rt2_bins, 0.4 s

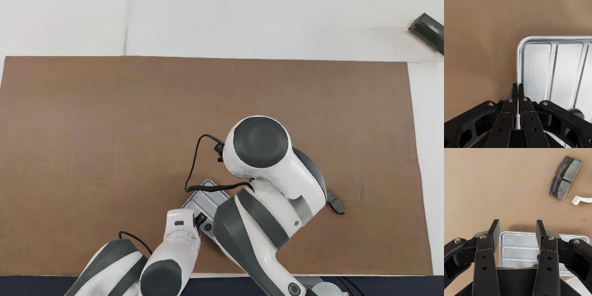R 505 -40 168, -3 1 -100, -60 -80 1, 47. L 312 86 47, 6 -6 -100, 76 -65 8, 4. Camera 472 11 764, 13 -2 -99, 1 -100 2

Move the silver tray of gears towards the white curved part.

0 126 143 120 128 127 122 122 125 123 119 128 128 127 255
